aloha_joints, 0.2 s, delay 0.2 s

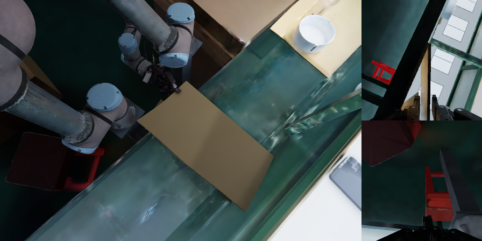R joints -81 -83 108 -76 -84 -173, -286 -436 165, 65 0 -76, 0 100 0, 0. L joints -61 -56 151 -95 -60 247, 149 7 37, 100 -3 0, 1 39 92, 20. Camera 399 -295 938, -17 22 -96, 80 60 0
[-1.073, -0.974, 2.629, -1.656, -1.049, 4.317, 0.23, -1.415, -1.452, 1.890, -1.325, -1.472, -3.013, 0.00]

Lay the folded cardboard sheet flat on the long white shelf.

[-1.123, -0.962, 2.525, -1.557, -1.060, 4.408, 0.69, -1.415, -1.452, 1.890, -1.325, -1.472, -3.013, 0.00]
